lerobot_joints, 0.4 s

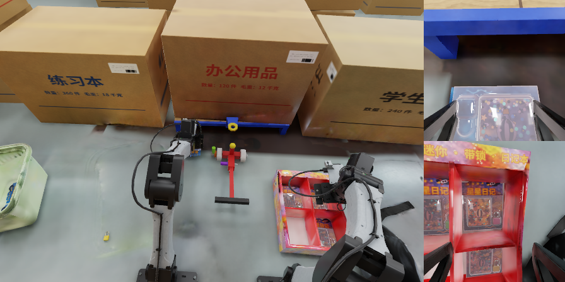R joints -29 83 67 -54 2 -31, 278 -361 150, 28 -19 -94, 0 -98 20, 88. L joints -2 131 92 -7 -3 -2, 589 183 45, 70 2 -71, 2 -100 -1, 80. Camera -57 55 863, 62 2 -79, 5 -100 1
{"right_j1.pos": -28.8, "right_j2.pos": 83.1, "right_j3.pos": 66.8, "right_j4.pos": -54.1, "right_j5.pos": 2.0, "right_j6.pos": -30.8, "right_grip.pos": 90, "left_j1.pos": -2.2, "left_j2.pos": 130.7, "left_j3.pos": 91.6, "left_j4.pos": -6.5, "left_j5.pos": -2.6, "left_j6.pos": -2.3, "left_grip.pos": 81}

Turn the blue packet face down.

{"right_j1.pos": -26.1, "right_j2.pos": 84.4, "right_j3.pos": 67.7, "right_j4.pos": -49.2, "right_j5.pos": -1.7, "right_j6.pos": -34.1, "right_grip.pos": 29, "left_j1.pos": -2.1, "left_j2.pos": 128.2, "left_j3.pos": 94.1, "left_j4.pos": -15.8, "left_j5.pos": -2.5, "left_j6.pos": -2.6, "left_grip.pos": 41}
